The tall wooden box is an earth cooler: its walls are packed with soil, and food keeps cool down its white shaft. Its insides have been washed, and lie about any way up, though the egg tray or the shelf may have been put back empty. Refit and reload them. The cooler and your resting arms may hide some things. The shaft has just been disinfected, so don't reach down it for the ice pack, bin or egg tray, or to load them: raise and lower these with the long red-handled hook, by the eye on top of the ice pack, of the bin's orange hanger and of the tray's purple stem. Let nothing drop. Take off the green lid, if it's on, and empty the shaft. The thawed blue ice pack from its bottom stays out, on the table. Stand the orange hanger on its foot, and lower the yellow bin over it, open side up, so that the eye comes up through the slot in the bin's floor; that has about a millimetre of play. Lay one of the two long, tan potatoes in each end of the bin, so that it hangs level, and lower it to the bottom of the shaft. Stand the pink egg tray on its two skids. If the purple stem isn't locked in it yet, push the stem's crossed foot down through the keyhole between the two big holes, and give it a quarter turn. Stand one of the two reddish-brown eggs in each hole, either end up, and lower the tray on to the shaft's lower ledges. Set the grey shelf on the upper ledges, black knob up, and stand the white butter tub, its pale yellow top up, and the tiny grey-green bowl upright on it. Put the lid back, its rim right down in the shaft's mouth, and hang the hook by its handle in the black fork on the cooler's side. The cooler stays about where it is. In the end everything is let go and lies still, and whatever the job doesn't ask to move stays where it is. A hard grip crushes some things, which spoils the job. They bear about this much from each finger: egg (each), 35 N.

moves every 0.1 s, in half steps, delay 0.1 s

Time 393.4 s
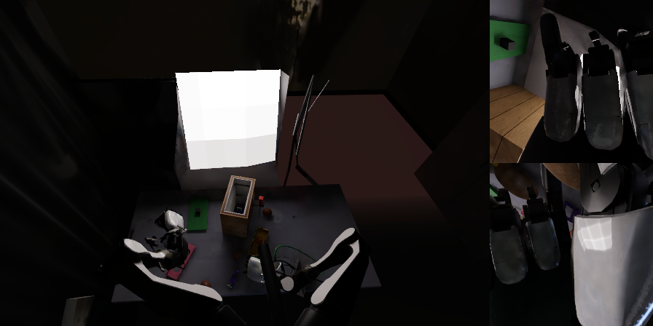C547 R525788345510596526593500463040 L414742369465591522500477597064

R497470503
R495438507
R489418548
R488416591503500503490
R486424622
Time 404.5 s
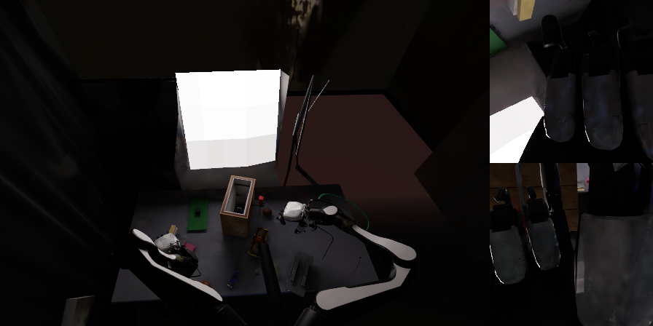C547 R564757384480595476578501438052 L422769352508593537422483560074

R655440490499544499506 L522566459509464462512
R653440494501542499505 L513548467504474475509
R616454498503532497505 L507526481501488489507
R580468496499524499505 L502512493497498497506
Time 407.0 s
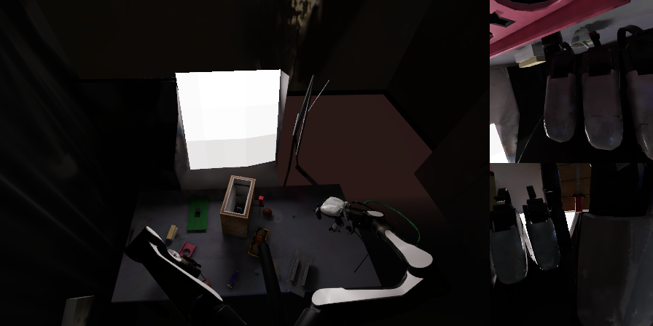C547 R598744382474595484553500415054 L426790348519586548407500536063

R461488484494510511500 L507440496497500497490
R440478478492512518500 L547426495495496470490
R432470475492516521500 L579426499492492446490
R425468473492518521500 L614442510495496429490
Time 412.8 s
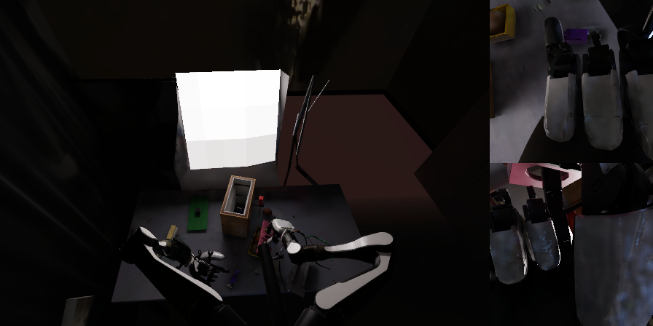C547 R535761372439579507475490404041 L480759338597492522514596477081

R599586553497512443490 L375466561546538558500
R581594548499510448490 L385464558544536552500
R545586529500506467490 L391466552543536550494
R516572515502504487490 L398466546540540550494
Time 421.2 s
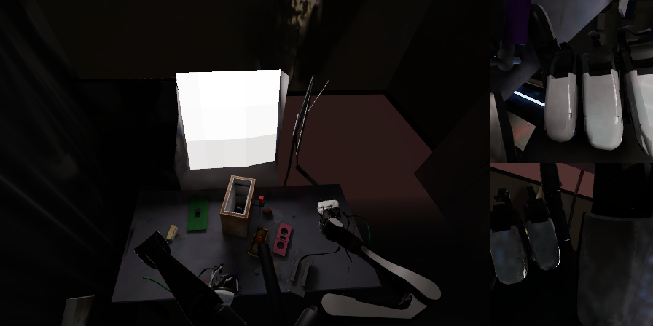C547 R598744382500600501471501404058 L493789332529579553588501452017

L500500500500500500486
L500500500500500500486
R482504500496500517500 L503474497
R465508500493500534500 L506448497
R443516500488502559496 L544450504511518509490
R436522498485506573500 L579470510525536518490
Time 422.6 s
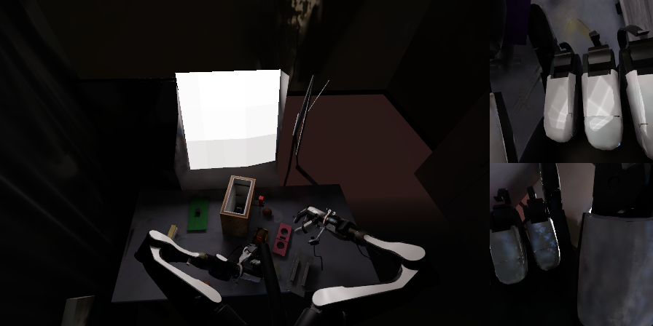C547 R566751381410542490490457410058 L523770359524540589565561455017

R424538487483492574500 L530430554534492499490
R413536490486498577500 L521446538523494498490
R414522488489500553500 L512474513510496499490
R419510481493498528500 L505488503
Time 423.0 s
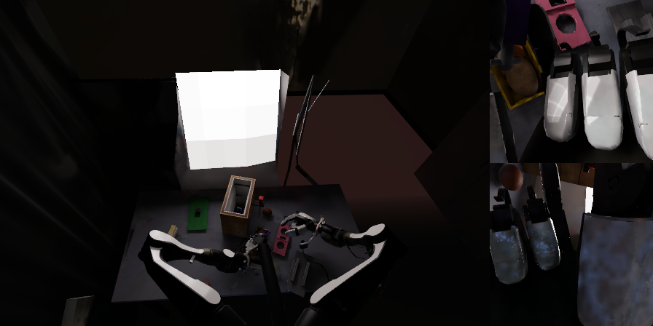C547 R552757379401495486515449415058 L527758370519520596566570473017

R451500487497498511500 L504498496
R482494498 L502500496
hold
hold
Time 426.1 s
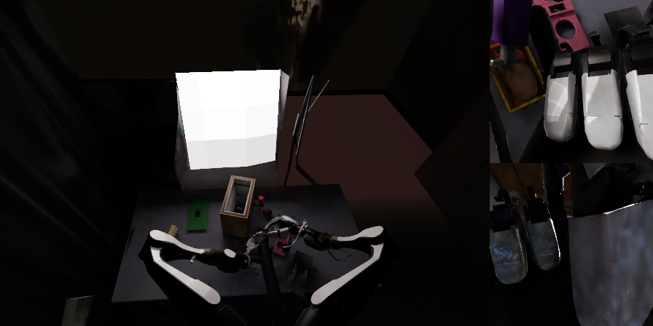C547 R533755375402488483521450416026 L528757370519519596567569474029

L500500500500500500509
L500500500500500500507
L500500500500500500505
L500500500500500500505
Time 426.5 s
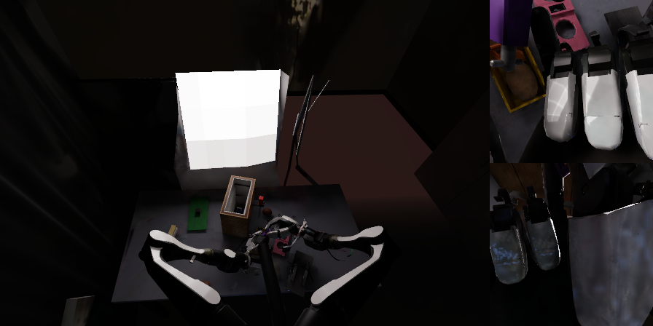C547 R533755375402488483521450416026 L528757370519519596567569474035

L501500501500500500505
R511504503508504488490 L490496474500500500505
R522506507514508474490 L479492446500498503500
R531506507516514461490 L452470446495482491507
R542506514520520453490 L435444464493466477507
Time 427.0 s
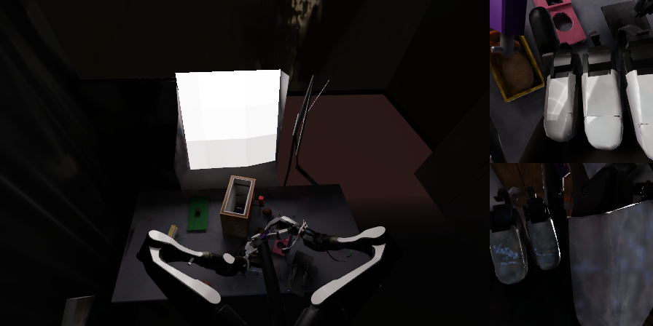C547 R535757375401501484514455412026 L525756364516520597569568475036

R538500512519520456490 L407418489495448470510
R529498506518520460490 L388406504492436464509
R532502506519522456490 L380396511492430461512
R532502506522524453490 L380390513493430463511
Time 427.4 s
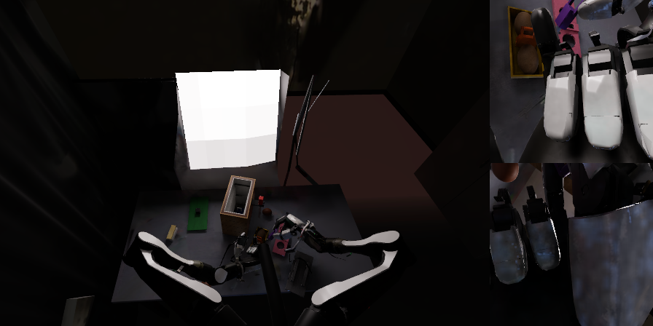C547 R543760378408539498490471405026 L508742362485528595588548499041

R529506509524522455490 L379398520493430466512
R527514506524522452490 L377402530497430470510
R529526511519516464490 L374434522495428464510
R526536514510510481490 L375460510494426457508
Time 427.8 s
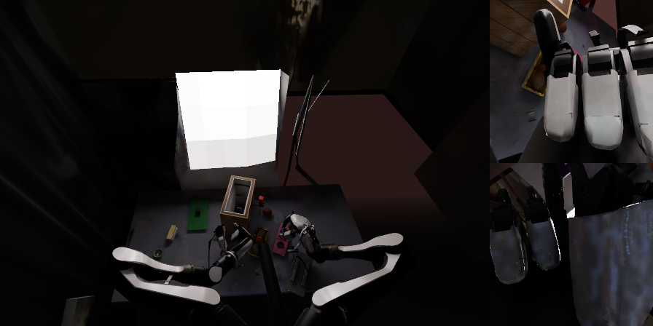C547 R552762381429567520469496405026 L485726367452544575587527540049

R518534511502502490490 L375502502492426456508
R512520511 L378524502495424456507
R503508506 L378544508494426460506
L376556515492424459505
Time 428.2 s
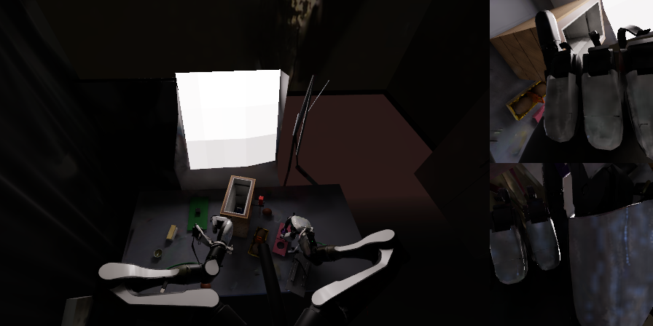C547 R554767382434571523467500406026 L462728366440568542562507578053

L376554520492426461505
L374554522492428461505
L397538520496444471500
L418526517497458481500
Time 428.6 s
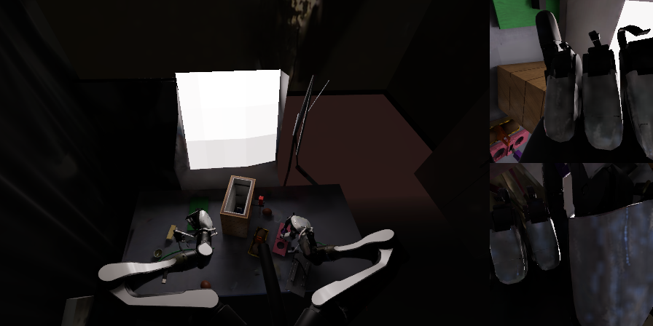C547 R554768382434571523467500406026 L440741368450587507518502598053

L457510512498480491500
L484502506500494497500
L498498504
hold
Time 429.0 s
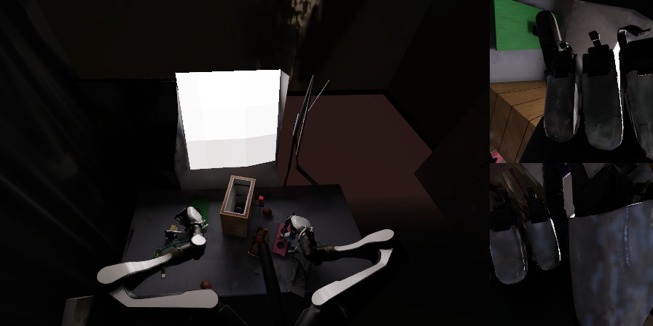C547 R554768382434571523467500406026 L432743370455589500505502600053

hold
hold
R503504500
R506508500499498499490
R506510500
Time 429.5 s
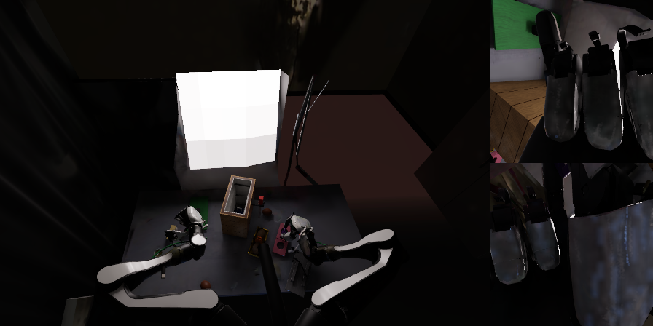C547 R555768382434571523467500406026 L432743370455589500505502600053

R505508503
R504512502
R504516502500502500490
R501524501
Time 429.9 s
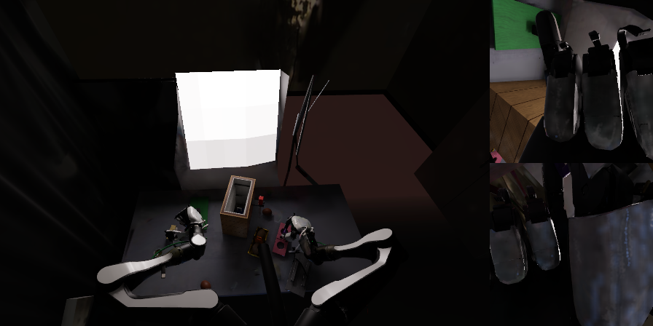C547 R556770383434572523467500405026 L432743370455589500505502600054

R500528500
R500526500
R500524500
R500514500
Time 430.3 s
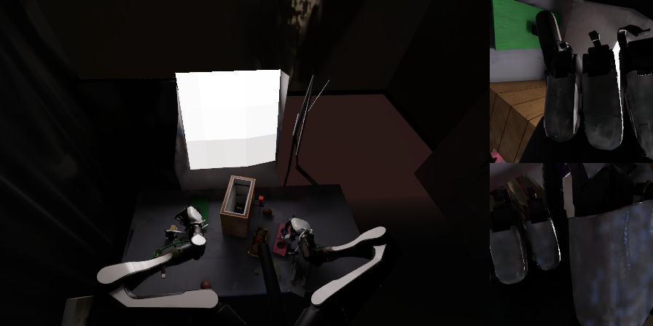C547 R555775383434571523467499406026 L432743370455589500505502600054

R500506500
hold
hold
R504502499501484499490
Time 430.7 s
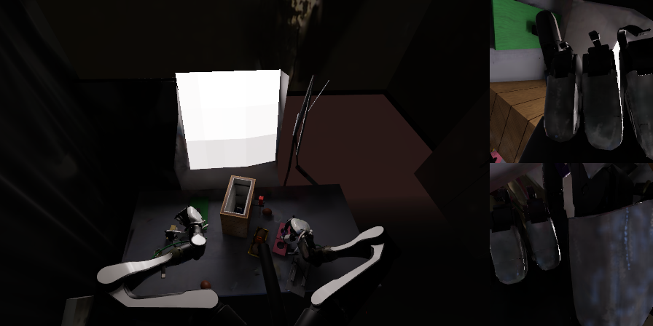C547 R555775383434571523467500406026 L432743370455589500505502600054

R507504502500466497490
R511506501499442496490
R513508499497428494490
R518508502500426492490
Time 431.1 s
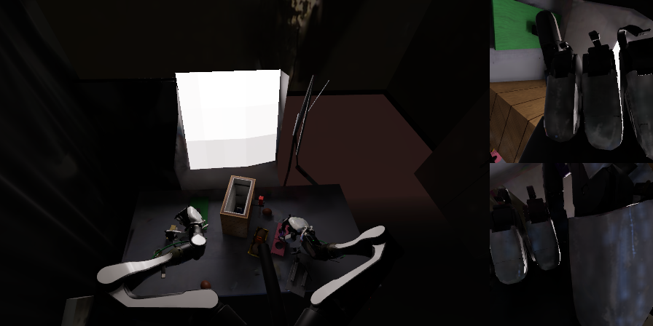C547 R553775382427568504494499400026 L432743370455589500505502600054

R517508507502428490490
R516508509505428490490
R515504514509424492490
R512506513507416493490
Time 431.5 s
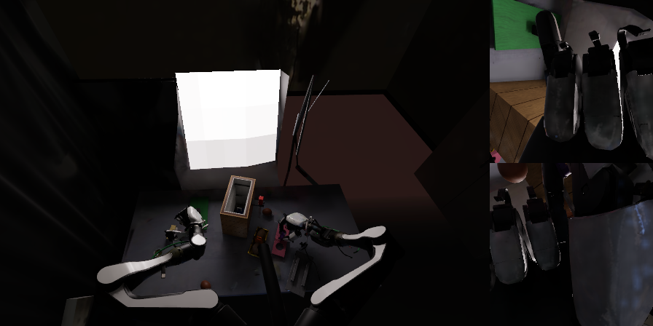C547 R554775382433569473537499407026 L432743370455589500505502600054

R512506513507408493490
R512506513507400493490
R511508512506398495490
R511508512504416496490
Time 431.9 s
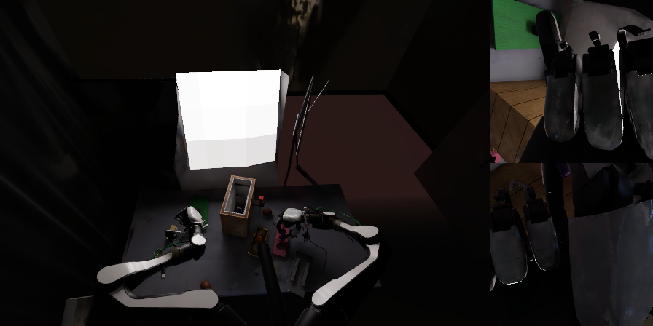C547 R555775382455570445577500437026 L432743370455589500505502600054

R505506512503440497490
R501504510504470499490
R498502507503492500490
R501502504
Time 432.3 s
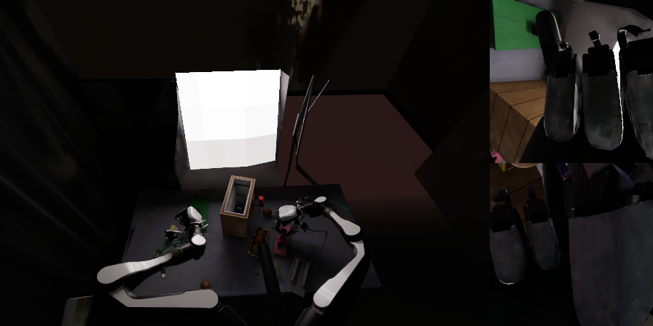C547 R555775383477571433594500467026 L432743370455589500505502600054

R501502504
R501502504
hold
R501502501501500499529
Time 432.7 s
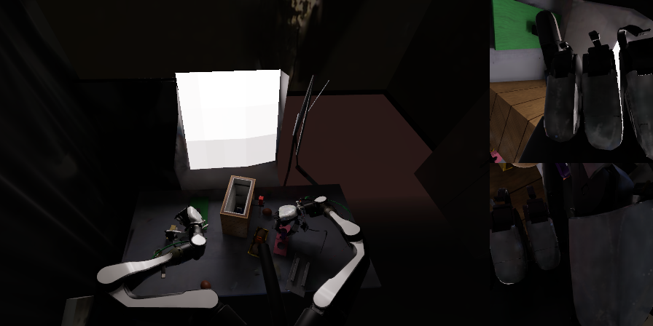C547 R555775383477571433594500467026 L432743370455589500505502600054

R501502501501500499529
R501502501501500499524
R499496499499500501515
R499496499499500501510
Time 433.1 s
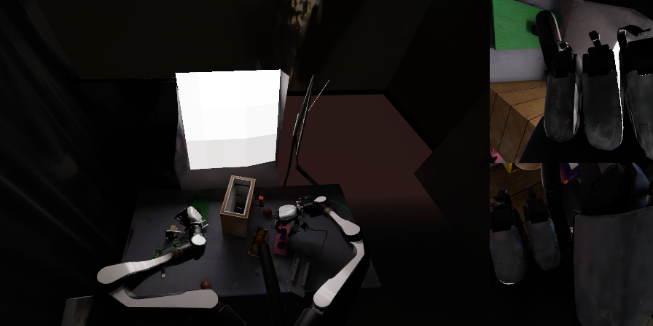C547 R556776384477572435594500467040 L432743370455589500505502600054

R499498499500500500507
R499498499500500500506
R499498499499500501505
R500500500500500500505
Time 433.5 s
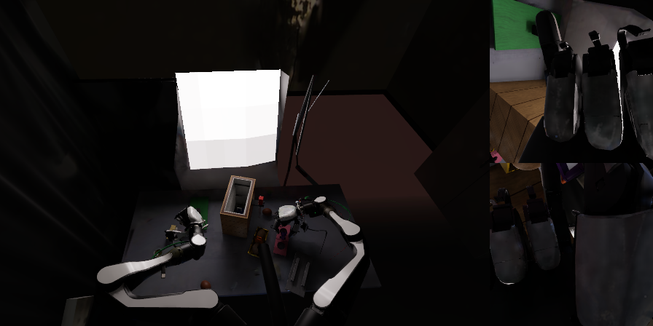C547 R555776383477572434594500467044 L432743370455589500505502600054

R506480519500500500505
R512460537500500500505
R498462566503526489511
R484474581507550478511
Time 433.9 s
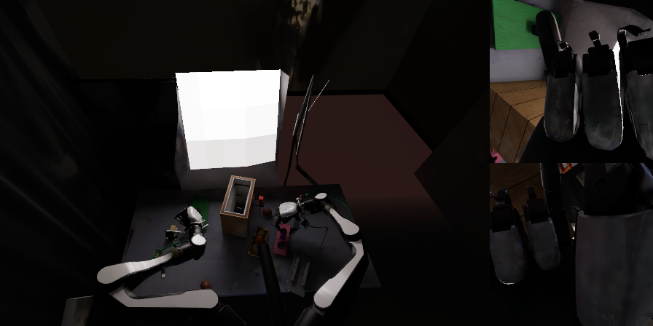C547 R556772388476571434593498465045 L432743370455589500505502600054

R463488584514568477516
R450494582519578480514
R444492585524586484515
R441488590526590490512
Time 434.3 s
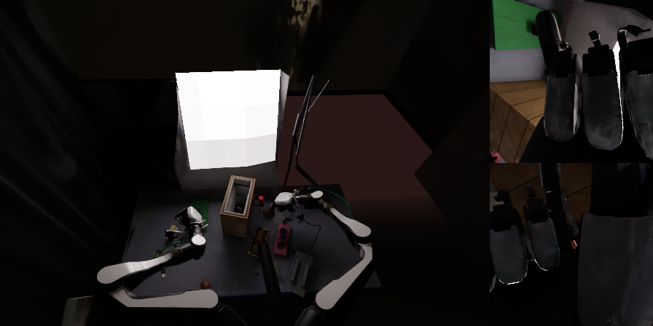C547 R549770403462579452569490428056 L432743370455589500505502600054

R440494592527598492512
R443500589526604490510
R457526566518608481508
R468548545510612475506
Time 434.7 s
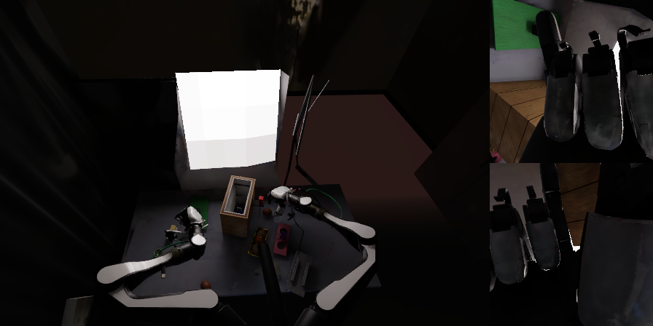C547 R543769418451586486527499404064 L432743370455589500505502600054

R477560510500596473505
R487562482494580473505
R493546474493552480505
R494524478495524488505
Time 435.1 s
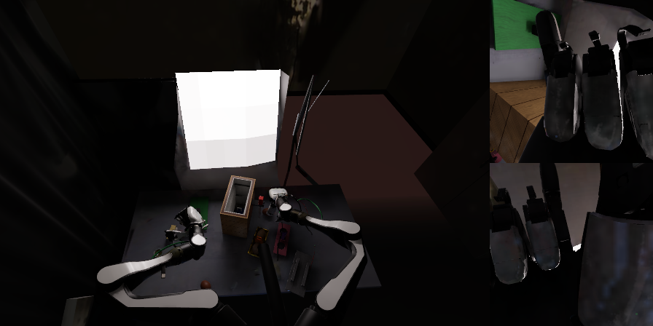C547 R541776422461591509481501402065 L432743370455589500505502600054

R493508490497506497505
hold
R505500503
hold
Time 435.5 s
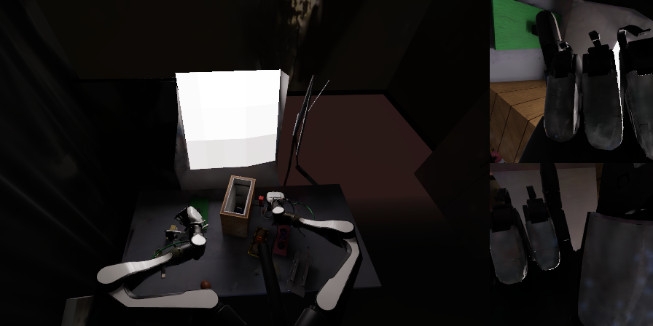C547 R538779419463593509475500403066 L432743370455589500505502600054

hold
hold
hold
R500524503500500497500
R498548507502500496500
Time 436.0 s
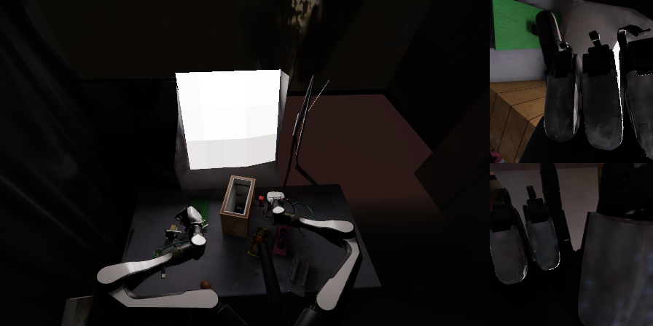C547 R539779420464593509475500403066 L432743370455589500505502600054

R500556506
R487554498
R487532498
R492512500
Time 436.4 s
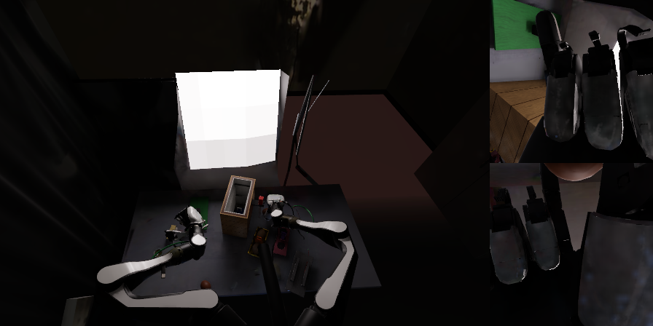C547 R539788421466593510474501404066 L432743370455589500505502600054

R497502500500500500492
R499500501501500499492
R500498503501500499484
R501498501500500500484
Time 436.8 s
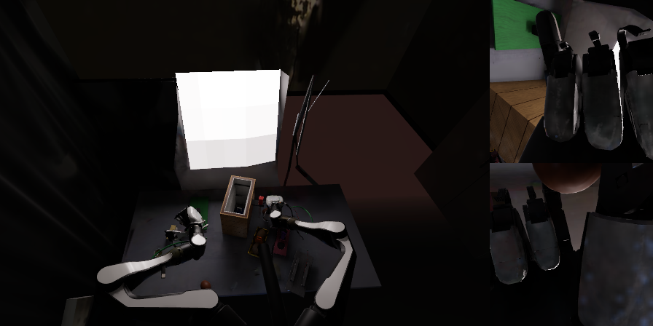C547 R539789420466594510474501403063 L432743370455589500505502600054

R500500500500500500484
R500500500500500500484
R499500499500500500484
R500500500500500500484
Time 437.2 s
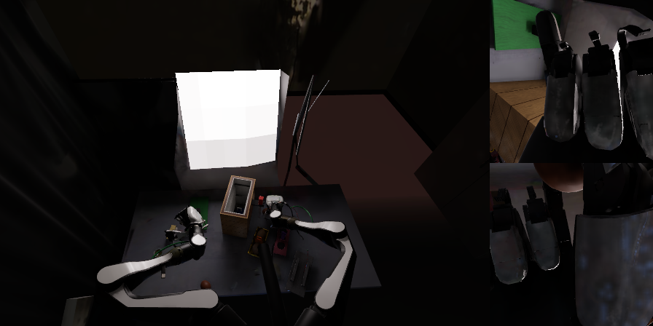C547 R539789421466594510474501403043 L432743370455589500505502600054

R500500500500500500484
R500500500500500500492
R500500500500500500492
R500468500500500500492
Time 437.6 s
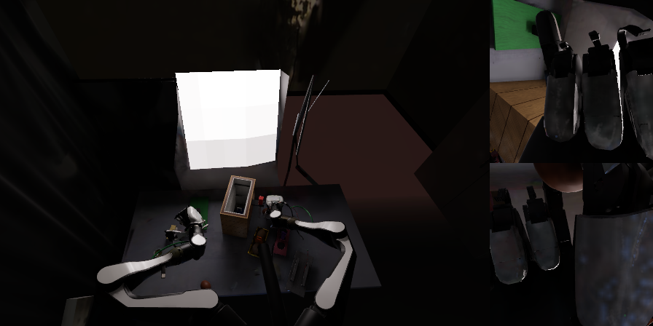C547 R539789421466594510474501403043 L432743370455589500505502600054

R501436501
R512398495501498499490
R534376491502498493490
R551390455501488475490
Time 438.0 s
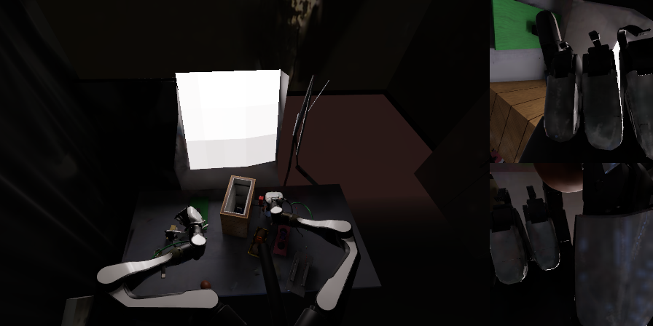C547 R539777419469595508477501403043 L432743370455589500505502600054

R549412423499474460490
R528456400501462450490
R511488396504458448490
R487506396509450447490
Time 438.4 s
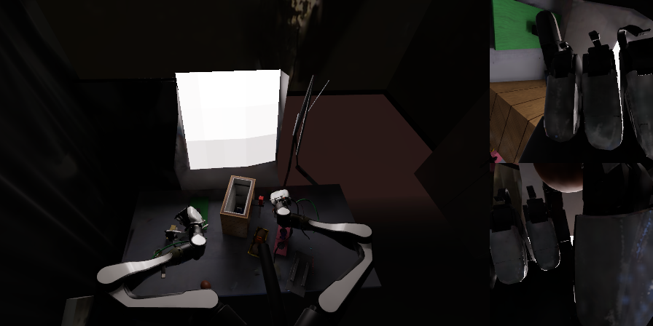C547 R549762406498600507496507400043 L432743370455589500505502600054

R473512395511446450490
R471510402515444451490
R471508405520444453490
R484510420525446456490
